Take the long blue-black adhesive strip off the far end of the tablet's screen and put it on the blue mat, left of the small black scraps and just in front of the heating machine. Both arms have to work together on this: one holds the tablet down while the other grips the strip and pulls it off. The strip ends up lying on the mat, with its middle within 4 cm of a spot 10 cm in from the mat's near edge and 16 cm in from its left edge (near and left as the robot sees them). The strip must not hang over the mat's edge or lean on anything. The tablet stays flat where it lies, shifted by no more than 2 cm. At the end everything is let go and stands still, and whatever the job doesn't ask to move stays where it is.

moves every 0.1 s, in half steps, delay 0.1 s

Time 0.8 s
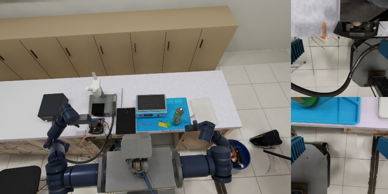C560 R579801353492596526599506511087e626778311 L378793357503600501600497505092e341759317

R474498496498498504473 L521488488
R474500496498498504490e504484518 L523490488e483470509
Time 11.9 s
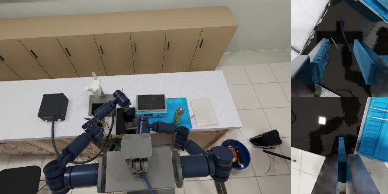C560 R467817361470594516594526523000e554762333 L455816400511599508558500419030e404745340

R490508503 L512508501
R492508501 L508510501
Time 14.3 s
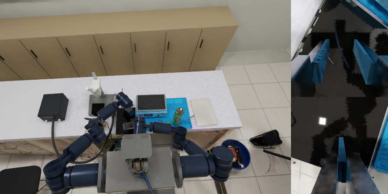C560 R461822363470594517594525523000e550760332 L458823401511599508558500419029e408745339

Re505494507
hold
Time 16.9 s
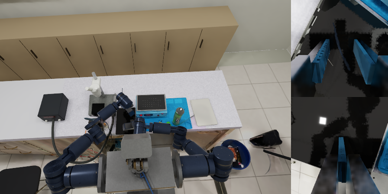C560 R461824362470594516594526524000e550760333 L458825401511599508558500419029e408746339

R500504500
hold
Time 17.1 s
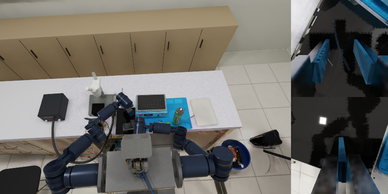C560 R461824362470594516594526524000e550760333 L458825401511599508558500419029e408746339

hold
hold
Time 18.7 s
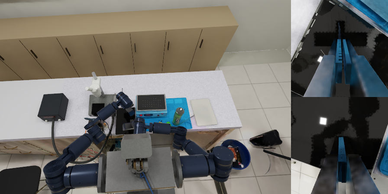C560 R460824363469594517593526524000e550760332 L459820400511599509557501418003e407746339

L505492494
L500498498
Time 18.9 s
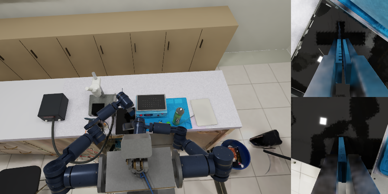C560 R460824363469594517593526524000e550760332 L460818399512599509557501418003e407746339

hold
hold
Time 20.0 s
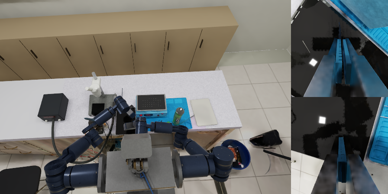C560 R464820361470594516594526523000e553760334 L462817393519598511567496426003e401756335

R527488494500500498500 L506500480501488492500
R524488496 L504502478501488492500
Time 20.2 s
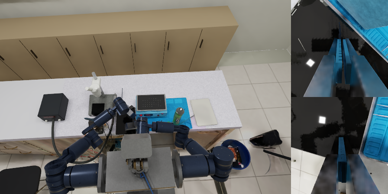C560 R466818361471594516594525523000e555761335 L463817391521597512570494429003e400759334

R523488494 L506500478501488492500e498536476
R527492494500502498500 L508502481501488492500e502534474
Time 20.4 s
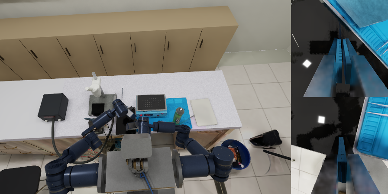C560 R469817360471594516594525523000e557761336 L463817389523596514573492432003e398763332

R527496494 L510502483501488492500
R527496494 L510500483501488492500
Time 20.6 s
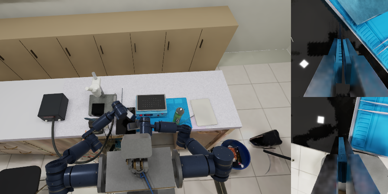C560 R472816359472595516594524523000e559762336 L464817387525596515576490436003e398766330

R529496495 L510500481501488492500
R529496495498502498500 L510500481501488494500
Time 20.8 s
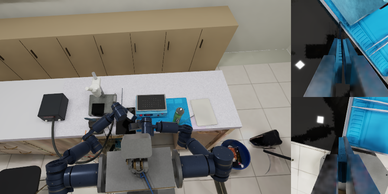C560 R474816359472595516594524523000e561763336 L465817385528595517579488440003e398769328

R516498495e507514491 L507500489498494496500
R516498495e507516491 L509502491500494496500
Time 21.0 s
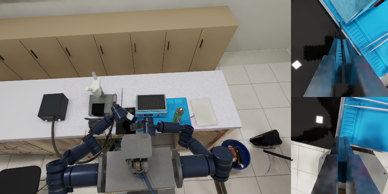C560 R477815359473595516595523521000e563764336 L466817383529594518581486443003e398771326

R523498492 L513500489501488494500e512524475
R527496494 L515500485501488492500e514526473
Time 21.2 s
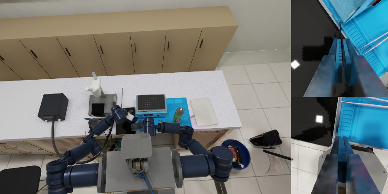C560 R479815357473595515595524522000e563765335 L467817382529594519582485445003e398772324

R529496495 L517498485501488492500
R529496495 L515500485501488492500
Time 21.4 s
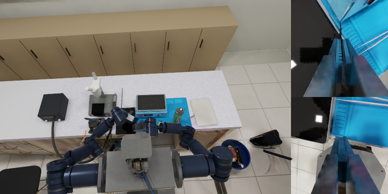C560 R482814357473595515595524522000e566766335 L468817381531593520585483449003e400775322

R516498495 L509500491501492494500
R516498495500502498500 L511500493501492494500
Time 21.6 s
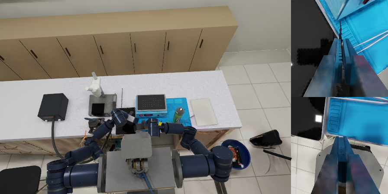C560 R484814356473595515595524522000e568767336 L469817380533592522586481453003e400777320

R525496494 L517500493501490494500
R529496495 L519500492501488494500
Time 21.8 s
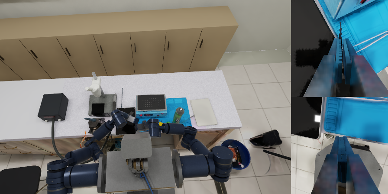C560 R486814356474595516595523521000e569768335 L470817379534591523587479456003e401778318

R527496494 L519500490501488492500
R527496494 L519500490501488492500
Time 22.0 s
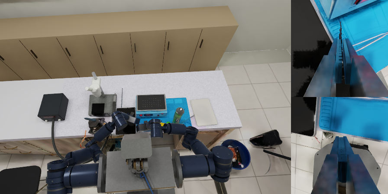C560 R489813355474595516595523521000e571768335 L472817378535590525589477460003e402779316

R516498495 L512500495500494496500
R516498495498502498500 L514500497501494494500
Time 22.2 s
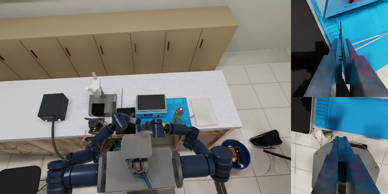C560 R492813354474595516595523521000e573769335 L474817377536590526590475463003e402781315

R525496494 L518500498501488492500e516512477
R529496495 L520500496501488492500
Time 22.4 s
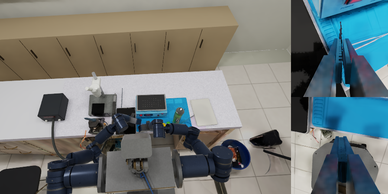C560 R494812354475595516595522520000e574769335 L476818377537589528590473466003e403782313

R527498492 L522500496501488492500
R527496492 L520500496501488492500
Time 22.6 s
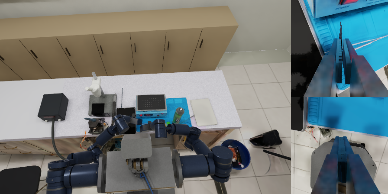C560 R496812354475595516595522520000e576770335 L478818377539587530591470470003e405783311

R516498495 L512500497500492496500
R516498497e505508492 L514500499500492496500
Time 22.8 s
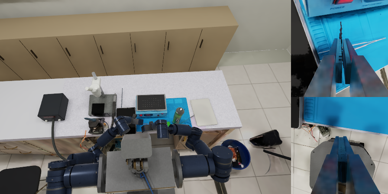C560 R499811353475595516596522520000e578771335 L480818376539586531591468474003e407784309

R525496494498502498500 L520500500501490492500
R527496492 L520500498501488492500
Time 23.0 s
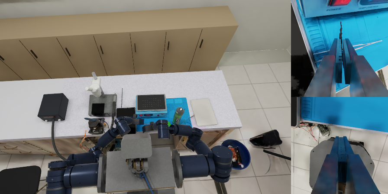C560 R501811352475596515596522519000e579772334 L482817376540585533591466477003e408784308

R527496494 L520500498501488492500
R527496494 L522500500501488492500
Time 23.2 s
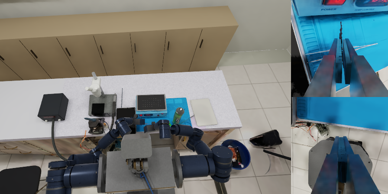C560 R504811352476596515596521519000e581772334 L484817376541584535591463481003e409785306

R516498495 L512500499500492496500
R518498496 L514500499
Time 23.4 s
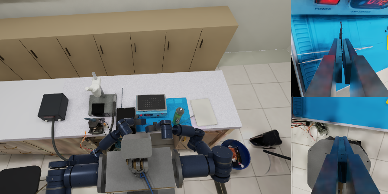C560 R506810351476596515596521519000e582773333 L486817376542583537591461485003e410786304

R525494494 L518500500
R527494494500502498500 L520500500500498498500
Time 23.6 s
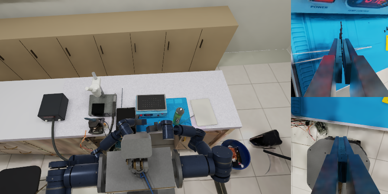C560 R508810351476596515596521519000e584773333 L487817376542583537591461485003e411785304

R527494494 L522500500
R527494494 L522500500500498498500
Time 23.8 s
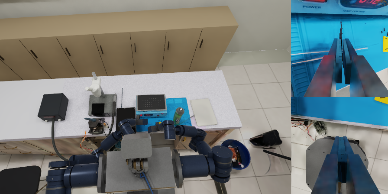C560 R511809350477596515596521518000e586773333 L489817376542583538591460486003e413785304

R516496495 L512500499
R516496495 L512500499
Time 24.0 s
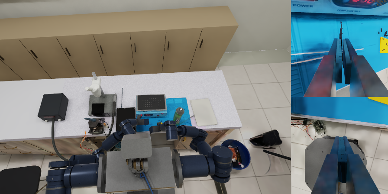C560 R514809350477596515596520518000e587774333 L491817376542582538590460486003e414785304

R523494494498500498500 L518500500
R527492494 L522500500
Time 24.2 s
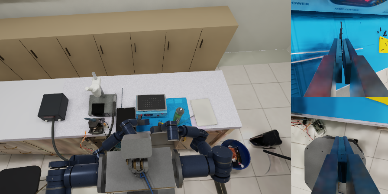C560 R516808349477596515596520518000e588774332 L493818376542582538590460487003e415784304

R527492494 L522500500
R526492496 L522500500
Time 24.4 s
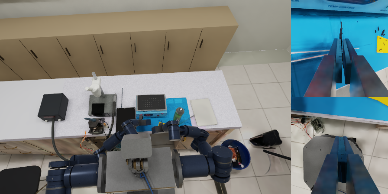C560 R518807348478596515596520518000e590774332 L495818375542582537590459487003e416784304

R516496497 L512500501e499496510
R516496495500502498500 L512500501e497496510
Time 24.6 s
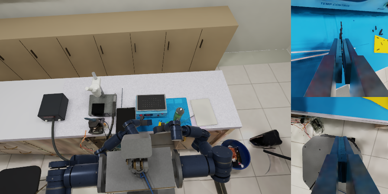C560 R521806348478596515596520518000e591774332 L497818375543582538590459487003e417783304

R525494494 L518502502
R527492494 L522504502
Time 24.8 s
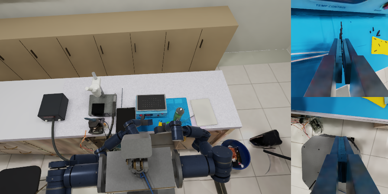C560 R523806348478596515597519517000e592774332 L498818375542582538590459487003e417782305

R527492494 L522502502
R526492496 L520502502
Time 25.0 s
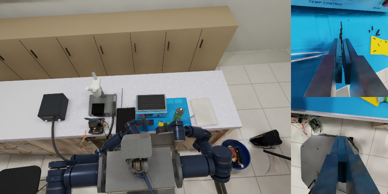C560 R526805347478596515597519517000e594774332 L501819375542583537590459487003e419782305

R516496497 L512500501
R516496495498502498500 L516502501
